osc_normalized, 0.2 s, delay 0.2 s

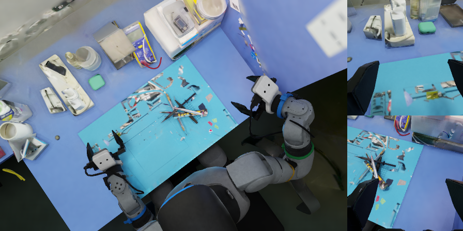R 157 -278 192, 73 32 -60, 36 -93 -5, 82. L 294 146 89, 94 -13 -32, -15 -99 -2, 82. Camera 168 -44 984, 6 -4 -100, -59 -81 0

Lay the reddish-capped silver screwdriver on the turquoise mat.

[0.000, 0.000, 0.000, 0.000, 0.000, 0.000, -1.00, -0.036, -0.092, -0.005, 0.039, 0.095, -0.189, -1.00]
